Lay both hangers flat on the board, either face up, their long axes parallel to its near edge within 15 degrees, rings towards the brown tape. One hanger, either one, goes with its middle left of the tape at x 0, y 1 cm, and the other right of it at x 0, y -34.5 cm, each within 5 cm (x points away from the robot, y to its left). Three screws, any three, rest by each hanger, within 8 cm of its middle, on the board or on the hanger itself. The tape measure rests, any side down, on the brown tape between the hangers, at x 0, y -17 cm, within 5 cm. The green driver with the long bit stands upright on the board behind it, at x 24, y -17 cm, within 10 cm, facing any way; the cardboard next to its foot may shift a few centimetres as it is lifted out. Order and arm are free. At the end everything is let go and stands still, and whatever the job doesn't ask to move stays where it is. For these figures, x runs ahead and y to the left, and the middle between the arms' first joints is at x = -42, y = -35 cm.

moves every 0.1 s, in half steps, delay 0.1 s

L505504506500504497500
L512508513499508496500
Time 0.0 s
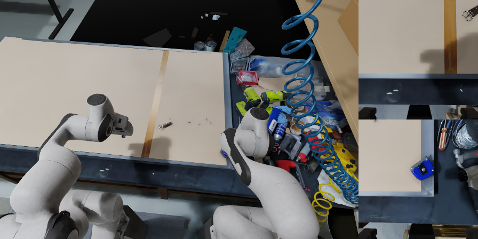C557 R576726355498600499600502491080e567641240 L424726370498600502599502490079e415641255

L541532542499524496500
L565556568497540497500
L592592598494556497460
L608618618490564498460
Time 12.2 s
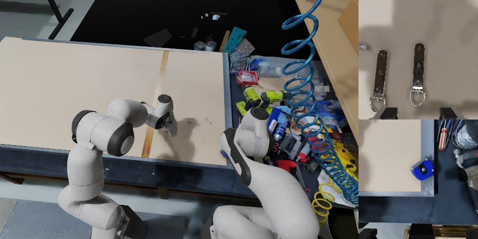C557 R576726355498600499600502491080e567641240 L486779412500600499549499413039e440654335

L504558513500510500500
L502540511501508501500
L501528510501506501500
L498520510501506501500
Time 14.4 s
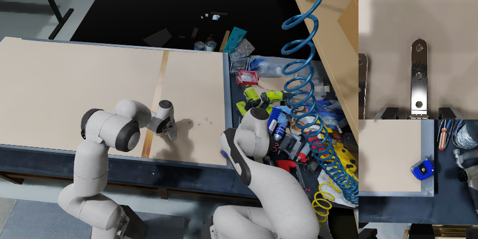C557 R576726355498600499600502491080e567641240 L486790412501600499546499411029e442659340

L490504498501502501495
L493504495501502501495
L492504497501502501495
L490504498501502501495
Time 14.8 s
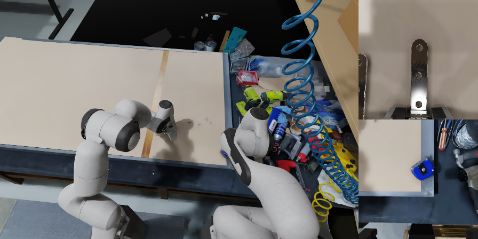C557 R576726355498600499600502491080e567641240 L486790412500600499546499411022e442659340

L490504495501502501495
L492504497501502501495
L492504497501502501495
L490504495501502501495
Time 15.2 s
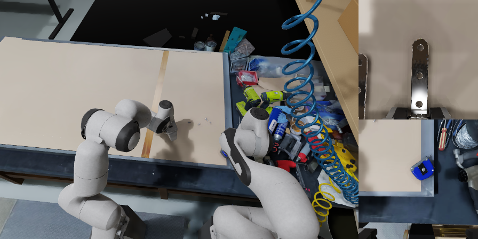C557 R576726355498600499600502491080e567641240 L486790412500600499545499411020e442659340

L490504495501500501509
L490504495
L490504495
L490504495
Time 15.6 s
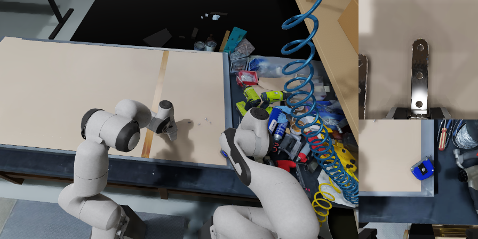C557 R576726355498600499600502491080e567641240 L486790412500600500545500411020e442659340

L490504495
L490504495
L490504495
L490504495
L496494498
L500482500
L500456500
L499432499
L487426495500486500500
L475428488499474501500
L442444475499438501500
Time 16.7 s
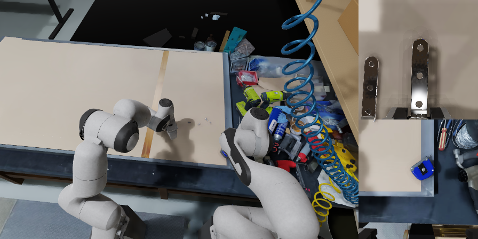C557 R576726355498600499600502491080e567641240 L486784414500600501548501412020e441657337

L414462459497408500500
L393474448496384498500
L387476444497372497500
L385476442500366497500
